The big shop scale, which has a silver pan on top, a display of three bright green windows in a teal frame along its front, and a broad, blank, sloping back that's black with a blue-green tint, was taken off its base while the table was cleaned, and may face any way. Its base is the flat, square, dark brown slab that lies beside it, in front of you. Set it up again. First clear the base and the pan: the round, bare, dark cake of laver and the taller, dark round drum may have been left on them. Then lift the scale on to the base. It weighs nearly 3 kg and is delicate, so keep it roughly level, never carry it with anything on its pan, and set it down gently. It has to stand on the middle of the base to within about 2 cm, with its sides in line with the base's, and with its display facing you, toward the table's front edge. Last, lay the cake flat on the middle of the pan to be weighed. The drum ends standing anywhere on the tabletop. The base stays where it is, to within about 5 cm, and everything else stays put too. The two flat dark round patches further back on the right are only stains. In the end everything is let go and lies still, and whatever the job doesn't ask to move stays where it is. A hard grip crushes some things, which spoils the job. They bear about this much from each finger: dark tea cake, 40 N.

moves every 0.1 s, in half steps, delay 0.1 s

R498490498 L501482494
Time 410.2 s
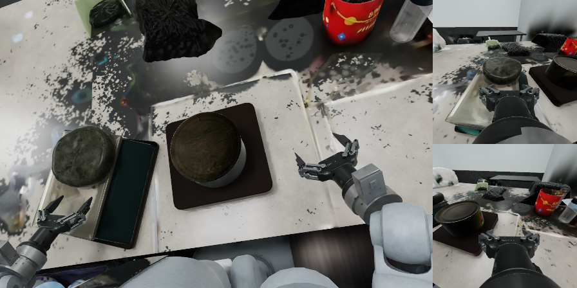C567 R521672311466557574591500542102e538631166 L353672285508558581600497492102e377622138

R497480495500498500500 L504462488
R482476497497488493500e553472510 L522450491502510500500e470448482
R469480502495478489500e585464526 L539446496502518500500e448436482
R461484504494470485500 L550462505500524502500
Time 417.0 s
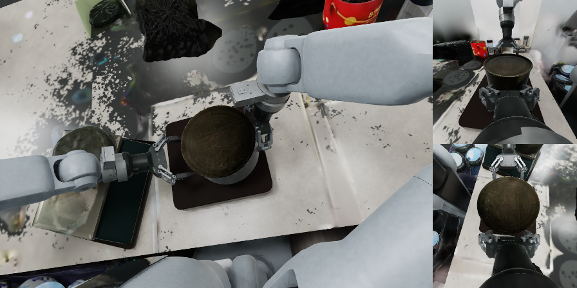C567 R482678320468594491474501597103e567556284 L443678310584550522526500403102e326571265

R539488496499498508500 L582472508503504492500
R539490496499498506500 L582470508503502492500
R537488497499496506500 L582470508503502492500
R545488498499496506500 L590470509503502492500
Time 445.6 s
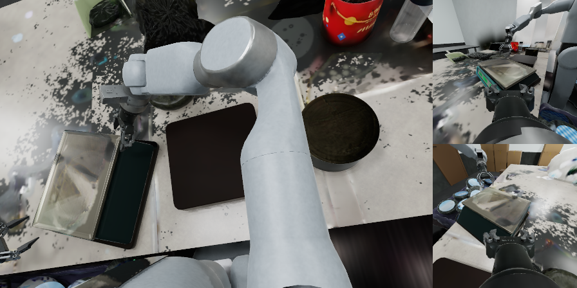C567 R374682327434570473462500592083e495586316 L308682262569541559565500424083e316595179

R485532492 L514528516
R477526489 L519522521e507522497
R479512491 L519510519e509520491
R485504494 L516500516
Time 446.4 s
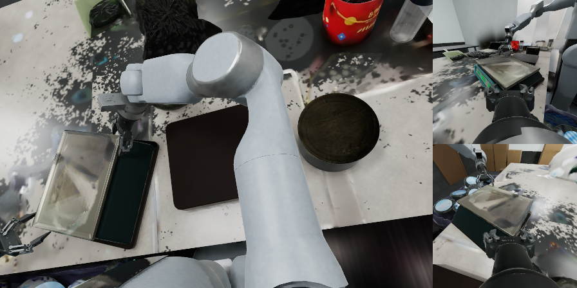C567 R368688325434570473462500593083e490591315 L313688267569541560566499425083e317600179

R494496489 L505496505e507514493
R494496485498498502500 L505494509
R492496483 L507494509504502499500
R491494478496496501500 L507494509
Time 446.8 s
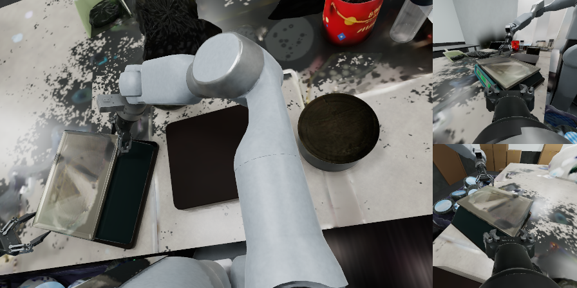C567 R368687325434570474463500593083e491592315 L313688267569541560566499425083e318601178

R492494475496494501500 L507494507
R488492472495494503492 L507492509502500498492
R486492468495494503492 L508492511502502498492
R487492464495494503484 L508492511502502498492
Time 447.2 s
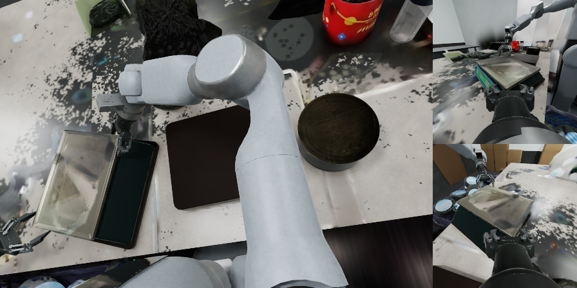C567 R368687325435571473462500592082e491593315 L313687267569541560566500425083e318602178

R487492466495494503492 L508492511
R487492466495496503492 L508492511
R487492466495496503492 L508492511
R487492466495494503490 L508492511
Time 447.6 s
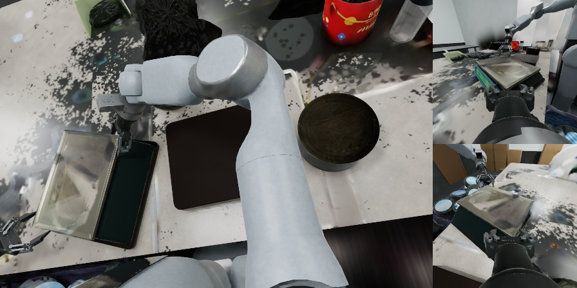C567 R368687325434571473462500593082e491593315 L313687267569541560566500425083e318602178

R485492465495494503490 L508492511
R485492465495494503490 L508492511
R487492466495494503490 L508492511
R487492466495494503490 L508492511
R485492465495494503490 L508492511
R485492465495494503490 L508492511
R487492466495494503490 L508492511
R487492466495494503490 L508492511
R485492465495494503490 L508492511
R477484452493492505490 L510486518504502499490
R468476441491490509490 L512480526508502499490
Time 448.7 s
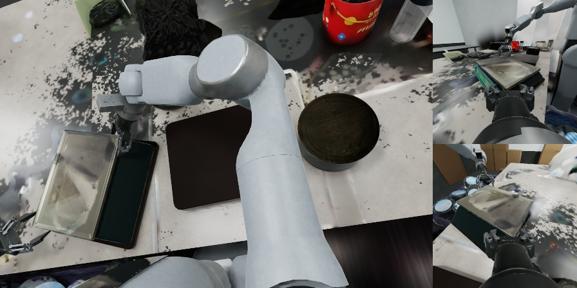C567 R368687325434571473462500593082e492593315 L313687267569541560566500425083e318602178

R461470432490488511490 L514474532508502497490
R455464423488488512490 L515470538510502497490
R453454422488488512490 L514462540512502498490
R451446420488486512490 L514454542512502498490
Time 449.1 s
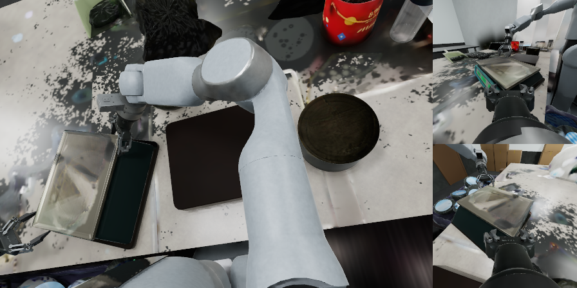C567 R368687325434570473462500592081e493596315 L313687267569541560566500424083e318602178

R453438420490486513490 L516448543512502498490
R453432422490486515490 L516442543512502498490e503498490
R454426425490486513490 L518436543512502498490e504496488
R455420423490486513490e485460504 L518432543513502496490
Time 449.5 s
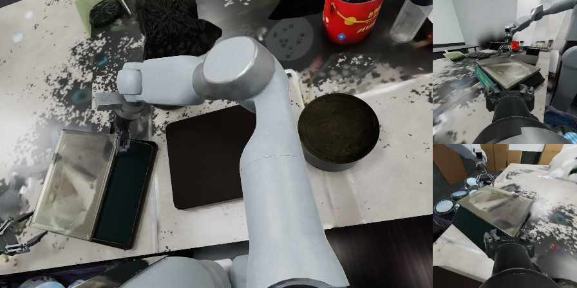C567 R368685325435571473462500592081e493595315 L313684267569541560566500425083e318601176

R456414425490486513490e487456504 L520428543513502496490
R458416425492486513490 L522424544512502498490
R465414424490486513490 L530422543512504498490
R470412427490484513490 L536418544513504496490
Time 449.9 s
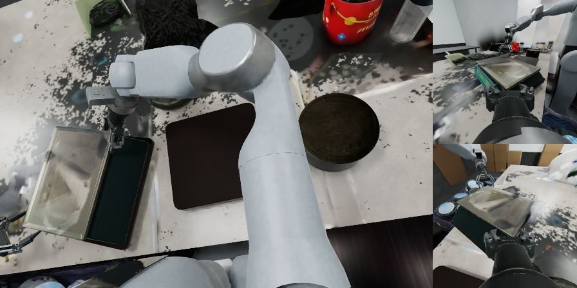C567 R368677325435571473462500592081e494588316 L313677267568541560566500425083e320599172

R479410432490484513490 L548418543513502496490
R487412434490482513490 L558422543512502498490
R499426437490482513490 L573432543512500498490e515472468
R503434440490482513490 L579438542512500498490e514468470
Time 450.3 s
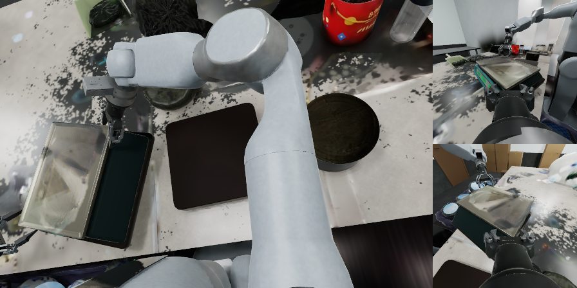C567 R372670326435571472461500592081e498584316 L318670268568541561567499426082e323597166

R506446442492480513490 L587448541513500496490
R508454445492480513490 L589454541513500496490
R512460445492480511490 L593456540513500496490
R512464447492480511490 L594456538513502496490
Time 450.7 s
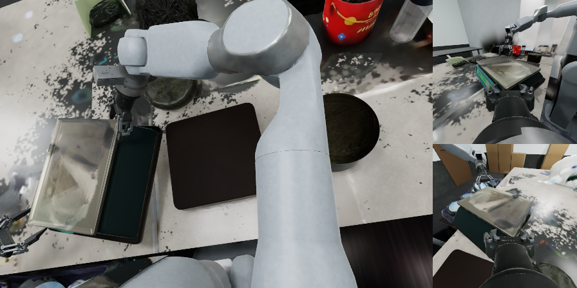C567 R381667329436570469457500590081e505581317 L330667268565541564570500429082e328592158

R511464449492482511490 L593456540513502496490e517488480
R513466449492482511490 L595456540512500498490e517488480
R515466452493482509490 L598456536513500496490
R513464453491482509490e508484499 L596454538513502496490
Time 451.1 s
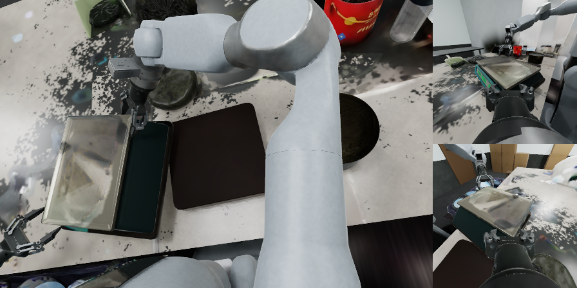C567 R391667332437570467454500589081e511580316 L342667269562541567573500432082e333590152

R513466455492482511490 L596454538513502496490
R512468457492482511490 L598454536513500496490
R514468458493482509490 L600454535513500494490e525514479
R514468460493482509490 L600454537513500494490e525518481
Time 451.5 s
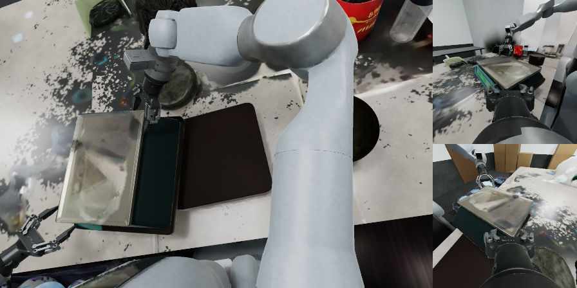C567 R401667334439570464450501587080e516579316 L354667270559542569576500434082e338589147

R513468464492482511490 L599452539513500494490
R513468464492482511490 L599450539513500494490
R513470464493482509490 L598450536515500494490
R513472464493482509490 L598450534515500494490
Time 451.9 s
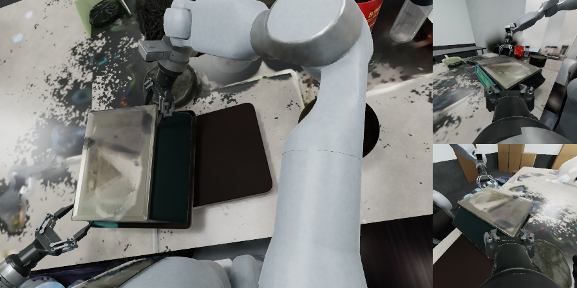C567 R411667338440570461447501585080e520578315 L367668271557542571578500438082e344590142

R513472466495484509490 L598446534513500494490
R515474466495484509490e504486499 L600446535513500494490e522518487
R515474468493484509490e500486500 L600444535515500494490e524522487
R516474470493484509490 L598442536515500494490
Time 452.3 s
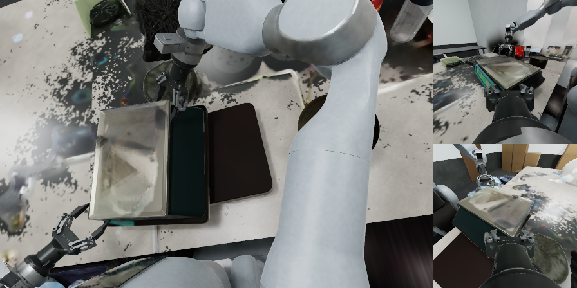C567 R421667340442570459443500582080e523577314 L379668272554542573580500441082e348590139

R516474472493484509490 L596440538515500494490
R516476472493484507490 L596438536515498494490
R514480474493486507490 L594438536515498494490
R516484474493486507490 L592438536517498494490
